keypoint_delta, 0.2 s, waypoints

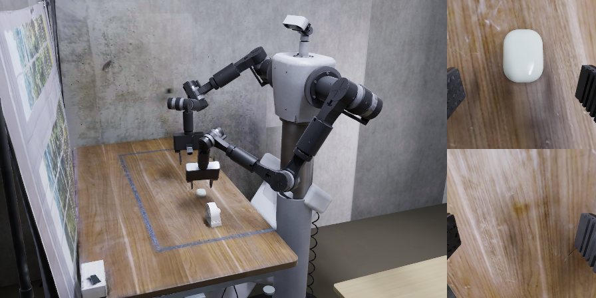R -166 768 1933, 0 100 1, -99 0 -17, 80. L -100 813 1753, -9 87 49, 98 0 18, 79. Camera 882, 0 34 94, 100 0 0

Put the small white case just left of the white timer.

R500500501504500499496500497 L498525515492500500507500503
